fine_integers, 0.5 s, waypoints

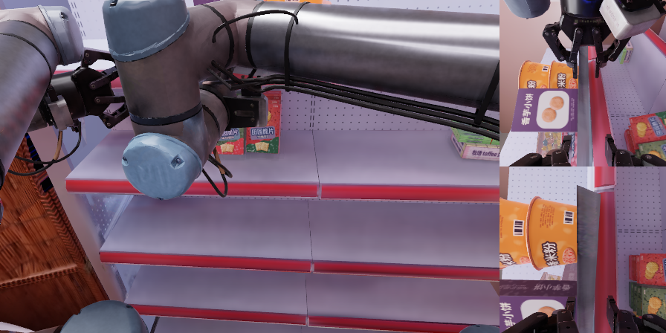R 328 109 609, 100 -10 -1, -1 0 -100, 37. L 318 270 609, 65 -76 0, 0 0 -100, 39. Camera -246 13 790, 83 11 -55, 10 -99 -5
32847,10943,60852,-11650,12858,-12790,3713,31779,26998,60877,-6671,18092,-18068,3885

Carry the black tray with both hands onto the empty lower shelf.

36976,7686,61387,-11059,13669,-13624,3747,31796,27004,60916,-6663,18078,-18055,3862
